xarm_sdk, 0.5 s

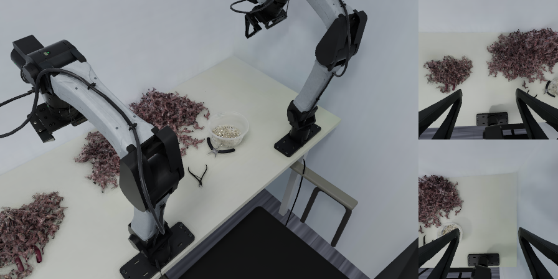R 272 -359 296, 45 1 -89, -3 -100 -2, 98. L 267 327 291, 44 -3 -90, -4 -100 1, 90. Camera -336 447 787, 50 -48 -72, -69 -73 0
right.set_servo_cartesian([271.7, -358.7, 296.0, -178.7, -26.5, -2.2])
right.set_gripper_position(850)
left.set_servo_cartesian([266.6, 327.4, 291.0, 179.2, -25.8, -1.7])
left.set_gripper_position(782)

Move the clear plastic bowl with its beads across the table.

left.set_servo_cartesian([248.4, 263.6, 268.5, 177.1, -22.3, 0.3])
left.set_gripper_position(684)
